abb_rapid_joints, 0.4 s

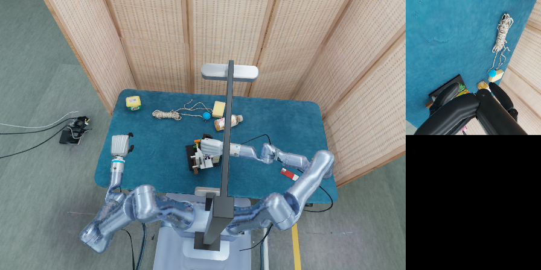R joints 49 -72 40 -109 34 -13 -206, 359 36 273, 45 12 -88, -27 96 -1, 18, tips -29 100 107, -50 114 132, -53 87 95, -55 85 65, -70 83 53. L joints 26 -94 -60 -90 -54 -46 181, 352 422 218, 54 -47 -70, 81 8 57, 41, tips 23 97 121, 45 126 140, 38 76 82, 48 74 63, 62 70 51. Camera -155 32 1297, 47 2 -88, 8 -100 2
T_ROB_R: MoveAbsJ [49.0,-72.5,40.3,-108.7,34.3,-13.4,-205.8], vmax, fine, tool0;
T_ROB_R: g_MoveTo 17.6;
T_ROB_R: Set_thumb [-28.9,99.9,107.5];
T_ROB_R: Set_index [-50.3,114.1,131.5];
T_ROB_R: Set_middle [-52.5,86.9,95.1];
T_ROB_R: Set_ring [-55.1,84.7,64.8];
T_ROB_R: Set_little [-70.4,82.8,53.1];
T_ROB_L: MoveAbsJ [25.8,-94.1,-59.7,-90.2,-53.8,-46.1,180.8], vmax, fine, tool0;
T_ROB_L: g_MoveTo 41.3;
T_ROB_L: Set_thumb [23.4,96.6,120.8];
T_ROB_L: Set_index [44.8,126.1,139.7];
T_ROB_L: Set_middle [38.2,76.0,82.4];
T_ROB_L: Set_ring [48.3,74.5,63.3];
T_ROB_L: Set_little [62.4,70.0,51.2];

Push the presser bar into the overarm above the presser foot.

T_ROB_R: MoveAbsJ [49.4,-72.6,39.3,-107.6,34.2,-14.8,-205.7], vmax, fine, tool0;
T_ROB_R: g_MoveTo 0.0;
T_ROB_R: Set_thumb [-29.0,99.8,107.6];
T_ROB_R: Set_index [-50.3,114.0,131.5];
T_ROB_L: g_MoveTo 43.7;
T_ROB_L: Set_thumb [23.2,97.0,120.2];
T_ROB_L: Set_index [44.8,125.9,139.6];
T_ROB_L: Set_little [62.3,70.0,51.1];
